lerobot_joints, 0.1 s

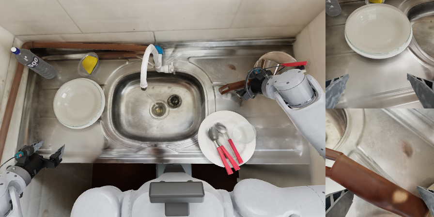R joints -46 -5 43 -112 55 56 30, 415 -293 77, 38 25 -89, 66 -74 8, 80. L joints 6 64 -3 -128 -58 36 -48, 172 456 137, 61 -11 -79, -19 -98 0, 83. Camera 150 7 880, 21 4 -98, -1 -100 -5
{"right_j1.pos": -46.3, "right_j2.pos": -5.0, "right_j3.pos": 42.7, "right_j4.pos": -111.8, "right_j5.pos": 54.8, "right_j6.pos": 55.8, "right_j7.pos": 29.8, "right_grip.pos": 97, "left_j1.pos": 6.2, "left_j2.pos": 63.5, "left_j3.pos": -2.5, "left_j4.pos": -127.7, "left_j5.pos": -58.3, "left_j6.pos": 35.9, "left_j7.pos": -48.2, "left_grip.pos": 100}

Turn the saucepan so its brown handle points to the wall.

{"right_j1.pos": -47.2, "right_j2.pos": -7.9, "right_j3.pos": 43.7, "right_j4.pos": -114.0, "right_j5.pos": 83.7, "right_j6.pos": 59.4, "right_j7.pos": -2.8, "right_grip.pos": 96, "left_j1.pos": 6.2, "left_j2.pos": 63.5, "left_j3.pos": -2.5, "left_j4.pos": -127.6, "left_j5.pos": -58.3, "left_j6.pos": 35.9, "left_j7.pos": -48.2, "left_grip.pos": 100}
